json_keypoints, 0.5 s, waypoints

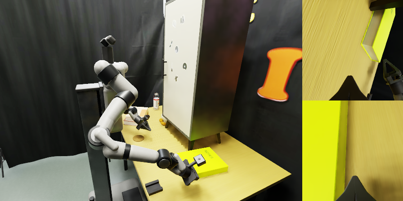R 313 -450 56, 76 5 -65, -10 -98 -20, 0. L 233 -12 97, 54 -69 -48, 31 -36 88, 0. Camera -110 -893 672, 35 87 -34, 93 -37 0
{"right": {"points": [222.0, -455.9, 134.3, 313.9, -439.9, 58.3, 311.9, -459.5, 54.4]}, "left": {"points": [168.3, 71.2, 154.5, 236.5, -15.4, 105.9, 230.2, -8.1, 88.4]}}

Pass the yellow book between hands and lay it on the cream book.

{"right": {"points": [222.6, -463.0, 126.4, 313.1, -441.0, 50.0, 314.1, -460.9, 48.1]}, "left": {"points": [190.4, 20.4, 131.5, 259.7, -64.6, 81.8, 253.6, -57.1, 64.3]}}
